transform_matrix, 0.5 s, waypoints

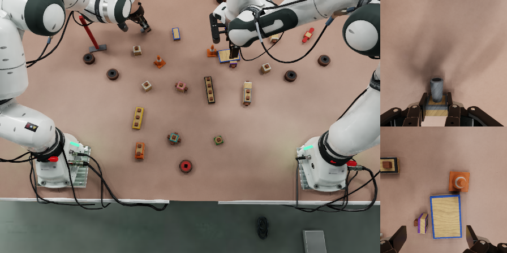R 439 -163 80, -2 0 -100, 99 12 -2, 89. L 600 221 17, 14 -23 -96, 85 53 0, 32. Camera -264 -1 1123, 31 1 -95, 1 -100 0
right matrix: -0.118 0.993 -0.017 0.439 0.993 0.118 0.000 -0.163 0.002 -0.017 -1.000 0.080; gripper: 0.089
left matrix: -0.514 0.846 0.143 0.600 0.815 0.534 -0.227 0.221 -0.268 0.000 -0.963 0.017; gripper: 0.032

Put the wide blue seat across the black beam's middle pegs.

right matrix: -0.125 0.992 0.003 0.450 0.992 0.125 0.001 -0.157 0.001 0.003 -1.000 0.070
left matrix: -0.515 0.846 0.141 0.599 0.815 0.534 -0.224 0.223 -0.265 0.000 -0.964 0.015; gripper: 0.000
